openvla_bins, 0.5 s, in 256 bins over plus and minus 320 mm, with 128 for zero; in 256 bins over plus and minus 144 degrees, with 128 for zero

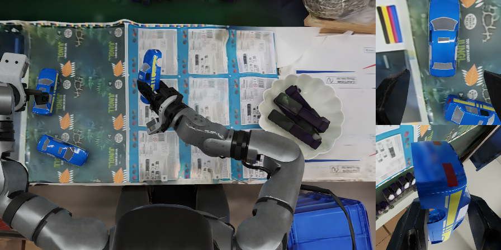R -96 -100 754, -62 -63 47, -70 16 -70, 35. L -375 -70 764, -4 -11 99, 99 12 5, 73. Camera 872, 5 -12 -99

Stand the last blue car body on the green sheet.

128 128 128 128 128 128 0 206 108 118 132 164 135 235
